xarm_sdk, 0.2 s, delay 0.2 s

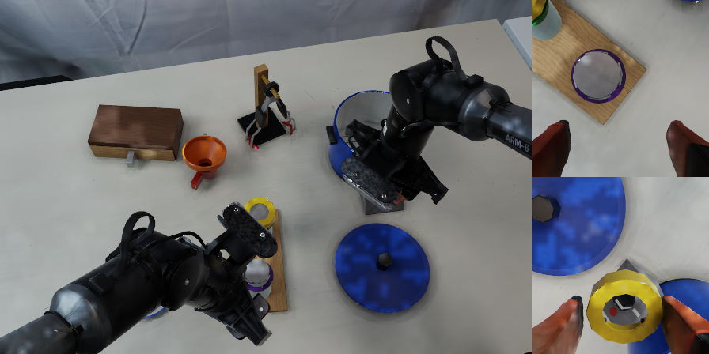R 309 -212 113, 0 0 -100, 85 53 0, 50. L 189 32 118, 12 -31 -94, -87 -49 5, 65. Camera -9 39 743, 50 -11 -86, -21 -98 0
right.set_servo_cartesian([309.3, -212.4, 113.1, 180.0, 0.0, 122.1])
right.set_gripper_position(426)
left.set_servo_cartesian([188.6, 32.4, 118.4, 176.8, -19.2, -59.5])
left.set_gripper_position(554)

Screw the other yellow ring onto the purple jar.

right.set_servo_cartesian([309.1, -212.3, 113.0, 180.0, 0.1, 122.1])
right.set_gripper_position(320)
left.set_servo_cartesian([174.5, 46.0, 110.3, 168.3, -29.9, -38.5])
left.set_gripper_position(561)
